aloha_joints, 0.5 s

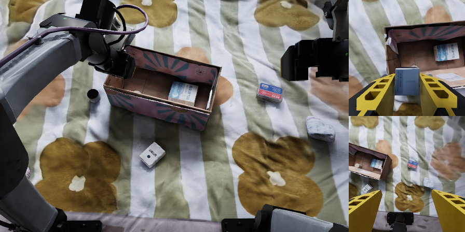R joints -12 78 98 -82 -5 -12, 281 -294 345, 48 -1 -88, 2 -100 2, 93. L joints -16 104 86 -46 5 4, 419 115 162, 39 -21 -90, -38 -93 5, 37. Camera -6 -9 704, 45 -4 -89, -1 -100 3
[-0.280, 1.820, 1.495, -0.795, 0.087, 0.077, 0.40, -0.214, 1.355, 1.717, -1.439, -0.089, -0.209, 1.00]

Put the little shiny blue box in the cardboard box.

[-0.358, 2.051, 1.683, -0.661, 0.012, -0.073, 0.35, -0.214, 1.355, 1.717, -1.439, -0.089, -0.209, 1.00]
